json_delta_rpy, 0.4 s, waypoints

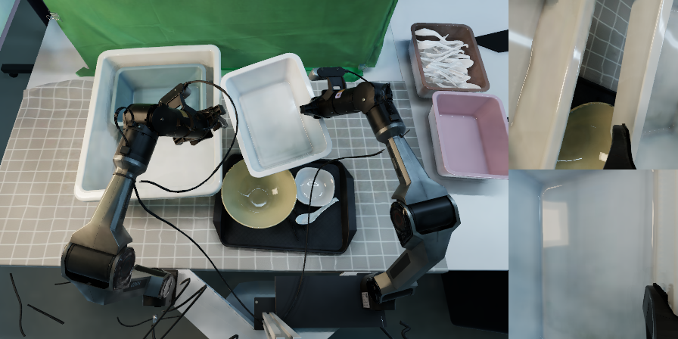R 445 -104 229, 37 44 -82, 36 -88 -31, 10. L 356 141 279, 41 -43 -81, 27 -78 56, 43. Camera -26 43 943, 38 0 -93, 2 -100 1

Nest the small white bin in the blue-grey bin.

{"right": {"position": {"x": -2.5, "y": 9.9, "z": 16.8}, "rotation": {"roll": 1.4, "pitch": -2.9, "yaw": 1.0}, "grip": 0.00}, "left": {"position": {"x": -0.4, "y": -11.5, "z": 6.5}, "rotation": {"roll": 2.2, "pitch": -2.8, "yaw": -6.5}, "grip": 0.44}}
